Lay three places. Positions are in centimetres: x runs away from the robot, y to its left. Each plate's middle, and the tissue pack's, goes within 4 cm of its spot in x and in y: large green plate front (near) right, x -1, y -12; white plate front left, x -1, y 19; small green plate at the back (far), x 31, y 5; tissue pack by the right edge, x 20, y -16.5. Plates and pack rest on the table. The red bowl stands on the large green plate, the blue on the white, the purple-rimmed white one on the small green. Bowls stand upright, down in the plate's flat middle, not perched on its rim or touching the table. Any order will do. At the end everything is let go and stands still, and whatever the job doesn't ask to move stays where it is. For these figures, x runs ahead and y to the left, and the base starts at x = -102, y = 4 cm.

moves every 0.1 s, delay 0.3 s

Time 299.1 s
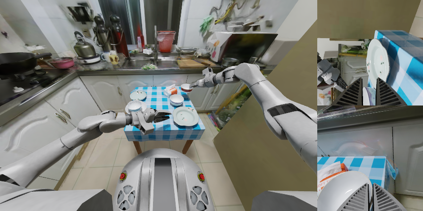C543 R572611428467563570594520527007e601573293 L517614344586532540471595485027e384575250 E500542

R500497500
R500498500
hold
hold
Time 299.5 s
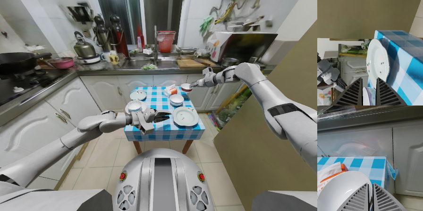C543 R572610428467563570594520527007e601573293 L517614344586532540471595485027e384575250 E500542

hold
R498499494
R497499488
R497501476
R496501467
R495505463
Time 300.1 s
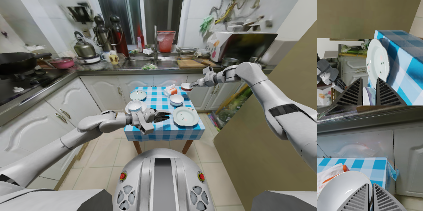C543 R571608427466562571594520527007e602574290 L517614344586532540471595485027e384575250 E500542

R494507462e520507471
R494507463e522503471
R500504466
R497503465
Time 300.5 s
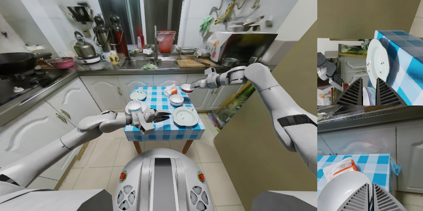C543 R567606413465562570594521528007e607578282 L517614344586532540471595485027e384575250 E500542

R495507464
R494508464e518499467
R494510463e518497465
R497509463
